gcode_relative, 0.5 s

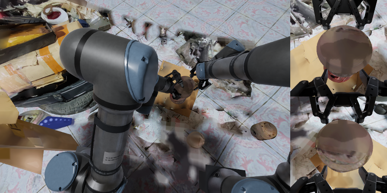R 523 -174 159, -28 49 -82, 87 49 -1, 74. L 475 -85 166, 27 -49 -83, -87 -49 1, 74. Camera 78 1 1002, 37 11 -92, 13 -99 -7

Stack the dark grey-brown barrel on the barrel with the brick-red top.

T1 G91 G1 X0.0 Y6.3 Z-15.7 A0.0 B0.0 C0.0 S73.6
T2 G91 G1 X0.2 Y6.4 Z-15.7 A0.0 B0.0 C0.0 S74.2
